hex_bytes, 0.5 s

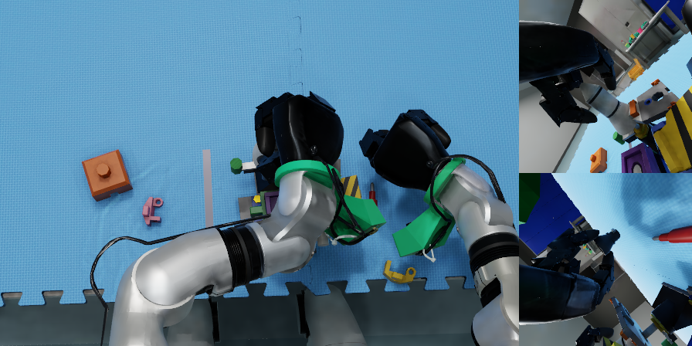R 201 965 342, 18 76 62, -96 0 27, 35, tips -3 60 135, -4 103 133, -43 38 56. L 25 859 304, -57 76 33, -51 -1 -86, 56, tips 8 -53 136, 5 -116 137, -37 -38 67. Camera 1040, 0 96 29, 100 0 0

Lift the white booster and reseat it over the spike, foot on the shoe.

800800800800800800FFF8008008008008008008008008008048077FE80C8147FFD6E81777B7EC81C86F7EB800800800
